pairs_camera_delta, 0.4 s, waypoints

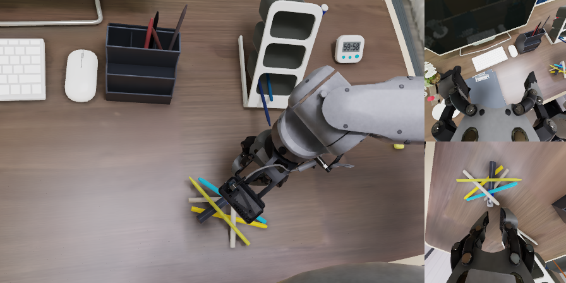R 63 58 742, -38 41 83, -67 -74 6, 24. L -375 -53 394, 6 -58 81, 94 32 16, 121. Camera 802, 22 -29 -93

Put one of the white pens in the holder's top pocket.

R: position x=-6 y=+6 z=+0 rotation rx=+13.2 ry=-4.2 rz=-22.9 grip=+1
